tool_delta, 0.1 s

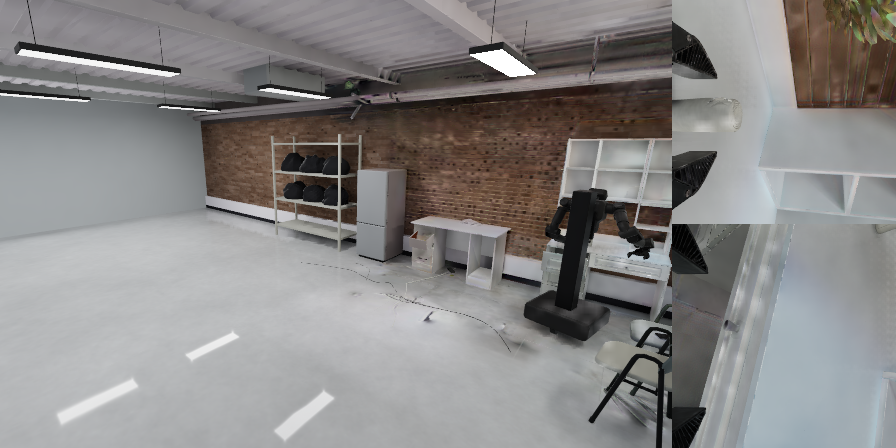R 2907 1076 3059, 32 68 66, 90 0 -44, 108. L 2807 1042 3563, 99 9 4, 4 0 -100, 67. Camera 1109, 0 23 97, 100 0 0

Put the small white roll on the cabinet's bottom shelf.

R500500500500500500499 L495500527500501500494
